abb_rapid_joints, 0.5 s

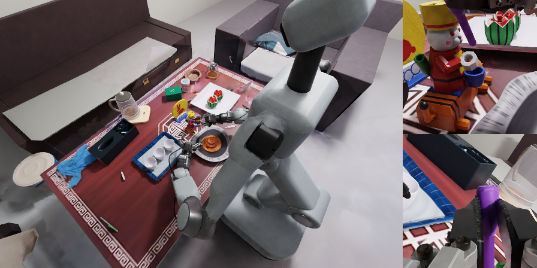R joints -76 71 4 98 -20 16 -9, 436 47 168, 74 67 -9, 62 -61 50, 15. L joints 58 -39 20 -81 -42 -38 32, 392 97 116, 49 -87 -11, -87 -49 -1, 96. Camera -49 535 1035, 36 -43 -83, -76 -65 0
T_ROB_R: MoveAbsJ [-75.9,70.5,4.3,98.4,-20.3,15.6,-9.0], vmax, fine, tool0;
T_ROB_R: g_MoveTo 14.7;
T_ROB_L: MoveAbsJ [57.9,-39.1,20.5,-80.9,-42.1,-37.7,31.7], vmax, fine, tool0;
T_ROB_L: g_MoveTo 95.7;

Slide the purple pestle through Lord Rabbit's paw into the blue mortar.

T_ROB_R: MoveAbsJ [-74.0,71.9,2.5,94.7,-21.2,18.1,-5.8], vmax, fine, tool0;
T_ROB_R: g_MoveTo 0.0;
T_ROB_L: MoveAbsJ [61.0,-42.4,15.4,-78.4,-41.0,-38.5,35.0], vmax, fine, tool0;
T_ROB_L: g_MoveTo 96.6;
